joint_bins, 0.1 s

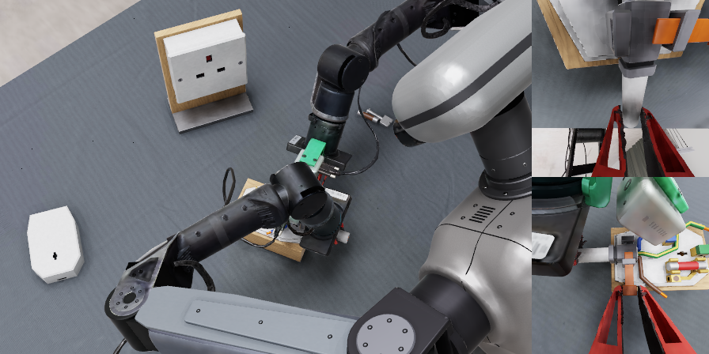R joints 22 157 -70 -2 -58 -30, 327 26 87, -25 53 -81, 92 39 -2, 14. L joints -16 151 -45 24 76 -126, 239 44 73, -12 -34 -93, 38 -89 27, 19. Camera -28 461 1132, 36 -33 -87, -68 -73 0

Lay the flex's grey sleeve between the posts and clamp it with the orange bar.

128 129 128 128 127 129 0 128 128 128 128 128 128 0
